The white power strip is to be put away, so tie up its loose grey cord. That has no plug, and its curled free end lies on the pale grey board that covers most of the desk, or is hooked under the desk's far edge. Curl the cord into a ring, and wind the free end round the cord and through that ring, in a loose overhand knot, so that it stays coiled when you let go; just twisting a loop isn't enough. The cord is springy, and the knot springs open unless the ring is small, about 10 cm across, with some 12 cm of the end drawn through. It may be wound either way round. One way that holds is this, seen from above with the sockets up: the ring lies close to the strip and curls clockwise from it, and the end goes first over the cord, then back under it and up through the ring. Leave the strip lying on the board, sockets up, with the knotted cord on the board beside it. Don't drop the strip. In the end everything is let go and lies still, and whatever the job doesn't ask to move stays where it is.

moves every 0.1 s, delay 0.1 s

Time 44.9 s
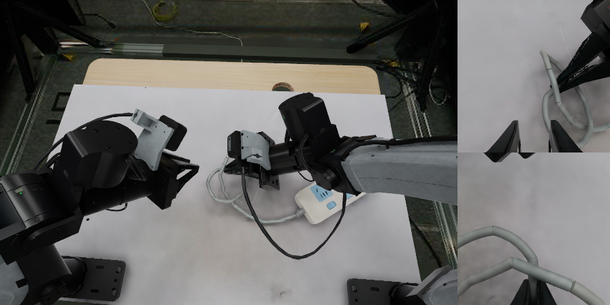C567 R492629294412548496495499600006 L477616292561565544579450465022

R498499495505498500496 L500501500462466474500
R496498491510497501496 L501500502471485481500
R495497489514496501496 L503500502480502487500
R494492491518496503496 L507498499484512489500
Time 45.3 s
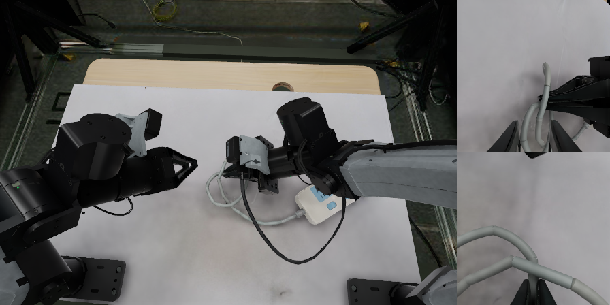C567 R492631290413549495492496600006 L476617293564566539572431500022

R493487495520496504496 L512493497488517489500
R493486498520496504496 L513488497493518490500
R493487499518497504496 L512488496495518491500
R494489500517498503496 L510490495496517492500
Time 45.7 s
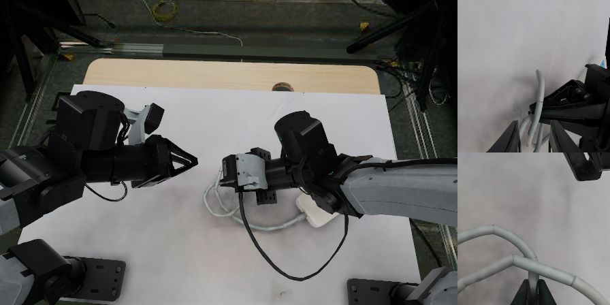C567 R490629287412547498488482598006 L478617293574563523564424502022

R495490499516498503496 L508492496496516493500
R495489499516498503496 L507493497496515493500
R496489501514498503496 L506493497497513495500
R497489503511499503496 L505493497499510497500
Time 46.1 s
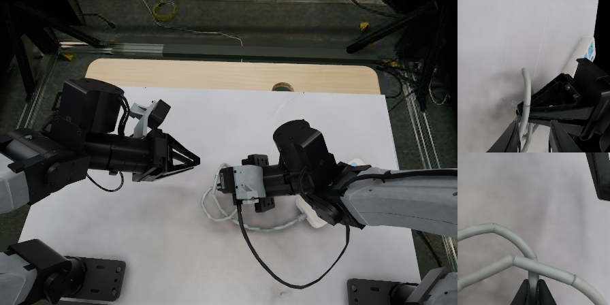C567 R489629285411546500485472595006 L479617293580559511559419501022

R498490505508500503496 L505494497501507498500
R498491504506500502496 L503495498502505499500
R498491504505500502496 L502497500501504500500
R499492503505500502496 L502497500501503500500
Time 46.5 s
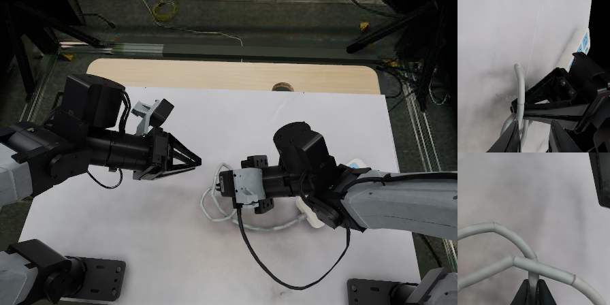C567 R488628285411546501485469594006 L480616292582557507558418499022

R499493503504500502496 L502498501
R499495502503500501496
R499498501
hold
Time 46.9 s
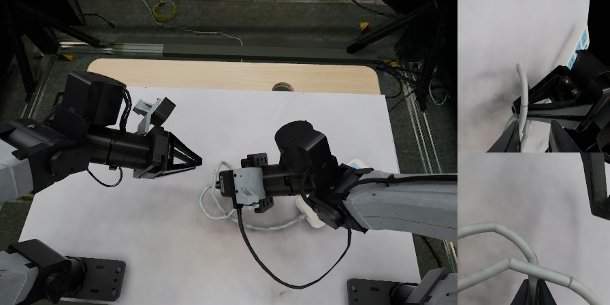C567 R488626286410544503485465592006 L480615292582557506558418497022

hold
hold
L506509502498498500509
L512517503496497500509
L511516504496496500505
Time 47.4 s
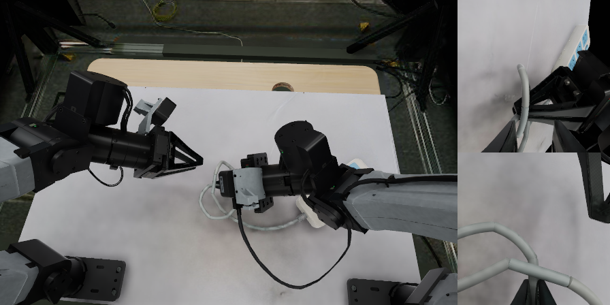C567 R488626286410544503485465592006 L482617293582557504558418499030

L512516504498496500500
L511515504500496500500
L512516503500496500500
L509516503500496501500
